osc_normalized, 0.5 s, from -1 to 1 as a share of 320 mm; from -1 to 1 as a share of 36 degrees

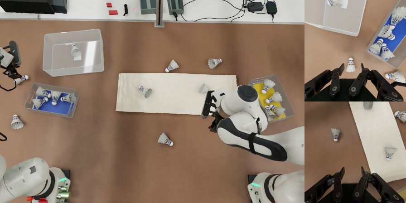R 293 -259 160, -2 13 -99, 96 -28 -5, 62. L 563 765 132, 4 2 -100, -93 -37 -5, 62. Camera 11 14 1241, 33 2 -94, 2 -100 -1

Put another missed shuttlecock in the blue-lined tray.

[-0.155, 0.392, -0.062, -0.139, 0.006, -0.201, -0.41, 0.018, 0.027, -0.115, 0.006, 0.017, 0.022, -0.41]
